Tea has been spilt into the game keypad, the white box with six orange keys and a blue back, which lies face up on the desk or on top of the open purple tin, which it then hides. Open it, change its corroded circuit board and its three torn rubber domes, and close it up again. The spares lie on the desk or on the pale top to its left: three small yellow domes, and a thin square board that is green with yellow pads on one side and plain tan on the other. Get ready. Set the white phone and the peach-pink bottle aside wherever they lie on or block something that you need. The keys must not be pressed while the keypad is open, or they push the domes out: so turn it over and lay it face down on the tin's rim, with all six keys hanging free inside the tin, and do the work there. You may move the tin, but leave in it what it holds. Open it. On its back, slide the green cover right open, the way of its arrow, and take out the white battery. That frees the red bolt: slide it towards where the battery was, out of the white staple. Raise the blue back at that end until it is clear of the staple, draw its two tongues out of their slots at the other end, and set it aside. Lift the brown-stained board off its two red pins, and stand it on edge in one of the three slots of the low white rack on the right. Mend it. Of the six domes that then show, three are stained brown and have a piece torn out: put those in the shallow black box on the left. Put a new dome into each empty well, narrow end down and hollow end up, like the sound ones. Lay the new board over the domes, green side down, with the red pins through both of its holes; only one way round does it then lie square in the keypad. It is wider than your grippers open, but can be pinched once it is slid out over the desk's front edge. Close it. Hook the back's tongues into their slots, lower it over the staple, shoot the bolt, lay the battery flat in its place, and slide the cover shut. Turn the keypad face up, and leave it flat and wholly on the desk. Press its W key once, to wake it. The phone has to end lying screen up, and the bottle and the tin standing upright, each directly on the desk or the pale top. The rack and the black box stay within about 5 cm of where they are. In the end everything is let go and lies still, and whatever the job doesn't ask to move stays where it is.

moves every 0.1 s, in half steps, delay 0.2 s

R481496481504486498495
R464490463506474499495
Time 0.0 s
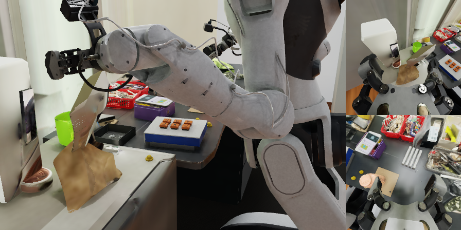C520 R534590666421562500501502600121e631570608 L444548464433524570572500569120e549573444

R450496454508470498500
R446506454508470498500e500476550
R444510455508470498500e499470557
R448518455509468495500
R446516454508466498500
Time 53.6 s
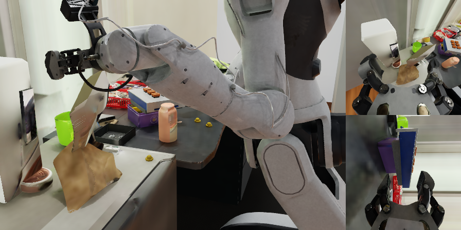C520 R505615613411500455500400500076e601548647 L444548464433524570572500569120e549573444

hold
R491500496
R482498492
R475496488
R474496489e504516491
R478496489e509518488
R485500494
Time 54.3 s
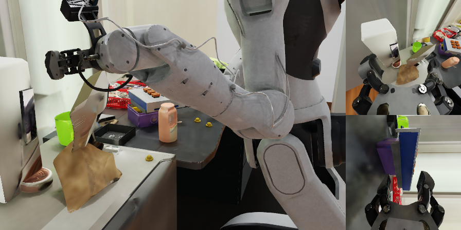C520 R501615611411500455500400500076e600549647 L444548464433524570572500569120e549573444

R489502492
R488500495
R488498495
R489498497e509512491
R491498496e512514489
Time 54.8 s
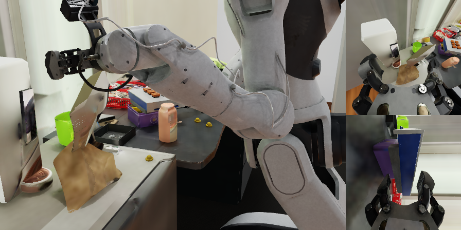C520 R497616609411500455500400500076e600552645 L444548464433524570572500569120e549573444

R495500498
R497500499500500500460
R497500499500500500460
R500502500500500500460
R500500500500500500460
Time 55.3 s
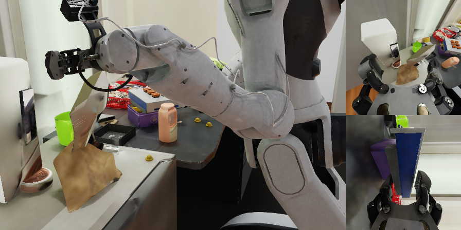C520 R496615609411500455500400500057e601554643 L444548464433524570572500569120e549573444

R500500500500500500460
R500500500500500500460
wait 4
R497462499
R496426497
R485400494
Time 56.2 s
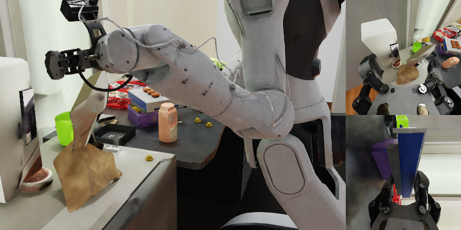C520 R496614608411502455498400500052e602552644 L444548464433524570572500569120e549573444

R477394492
R475394488e526464515
R476396490e525468512
R485434494457500484490
R495472496418500462490
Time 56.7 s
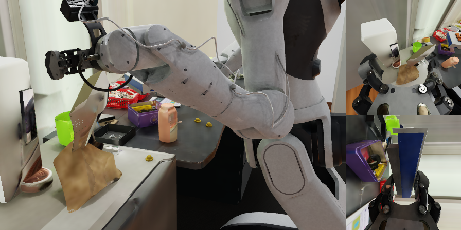C520 R492592607411502455498400500052e607542649 L444548464433524570572500569120e549573444

R500490496408500456490
R499488498409500458490
R497488499409500458490
R496488500411502457490
R497488499411500457490
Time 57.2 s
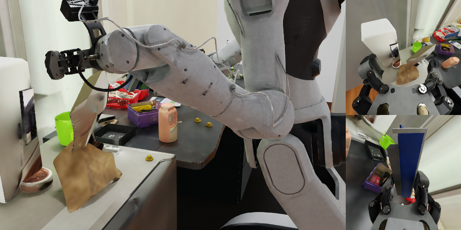C520 R492589606411502455465434566052e609541650 L444548464433524570572500569120e549573444

R498488496409500458490e510512493
R496488502408502456490e510514493
R496492502408502456490
R498492501409500458490
R497492499408500456490
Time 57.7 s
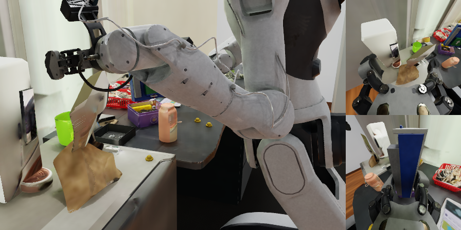C520 R491588607411502454456525586052e611542649 L444548464433524570572500569120e549573444

R496492500410502455490
R497492499411500457490
R499490498409498458490
R497490499408500456490
R497490499446500475490e506508494
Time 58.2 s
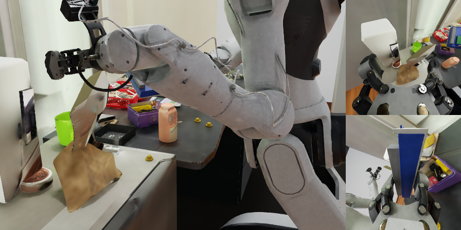C520 R491588607411502454486594531052e610542649 L444548464433524570572500569120e549573444

R498490496484498495490e506508494
R497490499
R496492502
R498492501
R497492499
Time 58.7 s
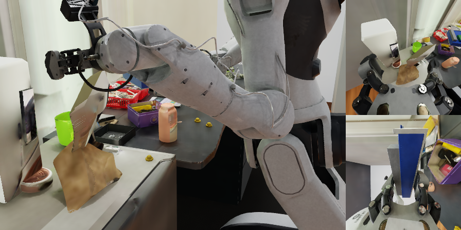C520 R491589608412501453501600500052e611543648 L444548464433524570572500569120e549573444

R497494499
R497494499
R498496501
hold
hold
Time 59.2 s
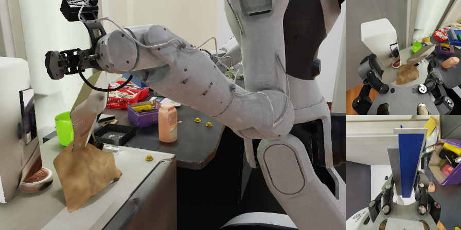C520 R491588608412500453500600500052e610544648 L444548464433524570572500569120e549573444

hold
R502526499
R504552498
R508574498499502498490
R508574498500500500490
R506570499
R505560502
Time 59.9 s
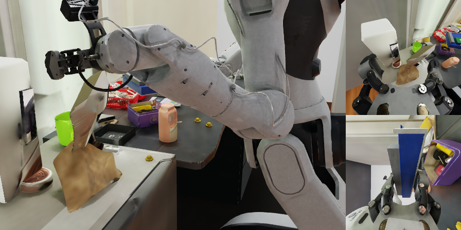C520 R491597607412498453498600500052e608549645 L444548464433524570572500569120e549573444

R506548499500502500490e497534474
R504538498e500532475
R503532501
R502526504
R503522501
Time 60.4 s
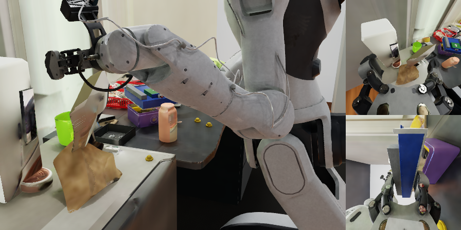C520 R492608607412498453498600500052e606557640 L444548464433524570572500569120e549573444

R502520499
R504518498
R502516499e503516485
R502514499e505518484
R503514501
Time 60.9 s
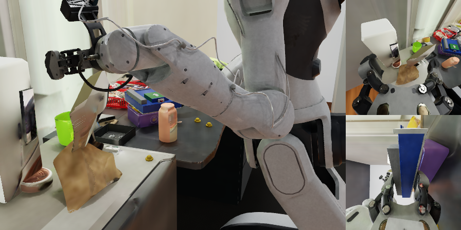C520 R492613607412498453497600500052e605560638 L444548464433524570572500569120e549573444

R503514501
R503510501499500498525
R502506499499500498525
R503506501501500497520
R504510500501498497505
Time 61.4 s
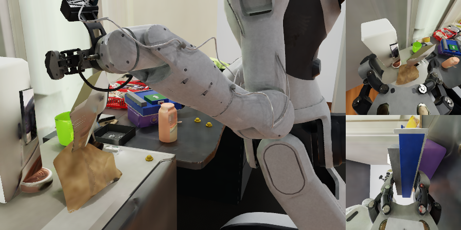C520 R492614607411497454497600499064e605562636 L444548464433524570572500569120e549573444

R504510500
R503512501
R502508499
R504506498
R502504499
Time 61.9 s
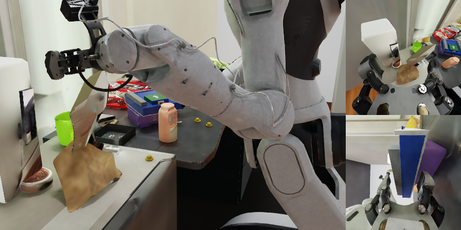C520 R492614607412497453497600499076e605562636 L444548464433524570572500569120e549573444

hold
hold
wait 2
R515500508
R531500515
R538502520
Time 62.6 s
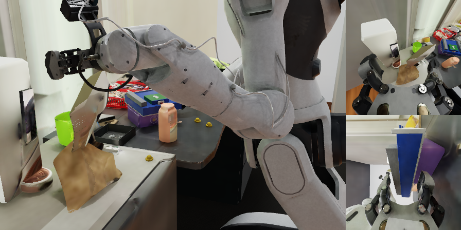C520 R492615607412498453498600499076e605562636 L444548464433524570572500569120e549573444

R538500520
R527488513508502485500e543466520
R516476505515502469500e549438537
R505456497516500471500
R501454490518498470500
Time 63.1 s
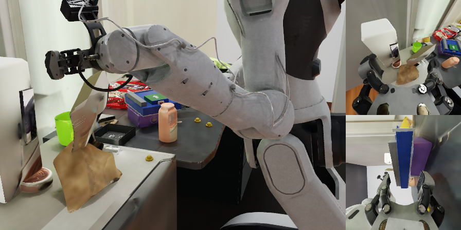C520 R500615612412508454508600503076e612556639 L444548464433524570572500569120e549573444

R497456486517498468500
R490452485516498471500
R484454483516498471500
R482454483518498470500
R478454480518498470500
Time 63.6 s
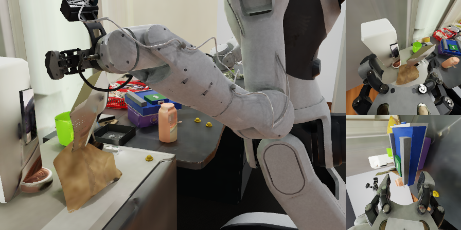C520 R500607609420543458539590519076e616540648 L444548464433524570572500569120e549573444

R474456478517498473500
R470460473517500473500
R468462474517500473500
R465464469515498474500
R463472470514498472500
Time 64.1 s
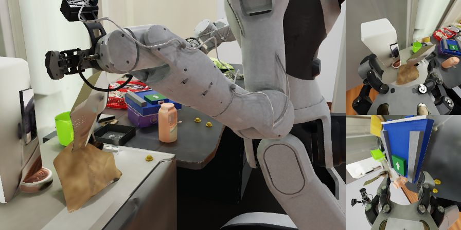C520 R496601605440573468566568532076e607540650 L444548464433524570572500569120e549573444

R463482470514498472500
R465488485522498470500
R467496490525498466500e348364505
R467502493527498465500e349366477
R472496506520500482500
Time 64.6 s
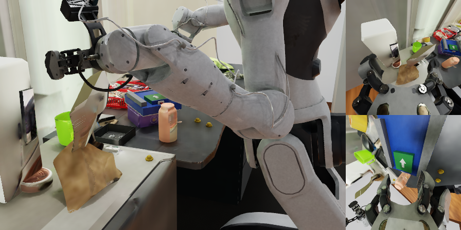C520 R490598596465591477582542539076e580533651 L444548464433524570572500569120e549573444

R478502505516500487500
R489516497512500480500
R487512493513498482500
R489504501509500491500
R494506501507500492500
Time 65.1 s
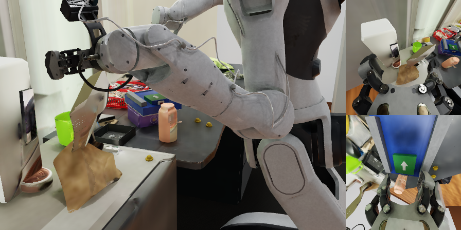C520 R486600594485598490588518544076e556513645 L444548464433524570572500569120e549573444

R497512499507500487500e460462465
R495510498507500487500e457458458
R493508504508500489500
R495510503509500488500
R496508500507500492500e469472460
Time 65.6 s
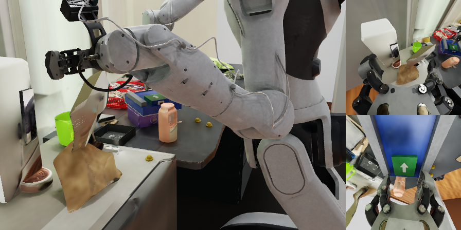C520 R485603593496600495589506545076e546504636 L444548464433524570572500569120e549573444

R495502503
R497500506
hold
hold
hold
